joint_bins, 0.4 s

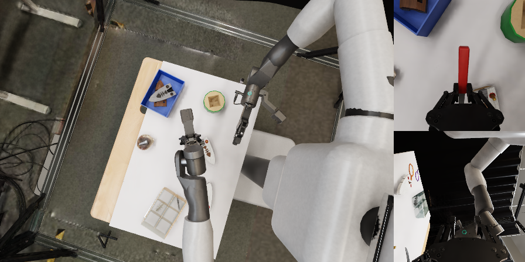R joints 60 74 -124 -106 -64 -18 -64, 196 -102 243, 10 99 11, 2 -12 99, 35. L joints -52 15 80 -91 -68 68 18, 371 -83 95, 19 -28 -94, -91 -40 -6, 15. Camera 325 -62 927, 2 -6 -100, -97 -25 -1

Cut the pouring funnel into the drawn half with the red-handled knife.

128 128 128 128 128 128 128 128 166 109 98 125 50 112 252 0
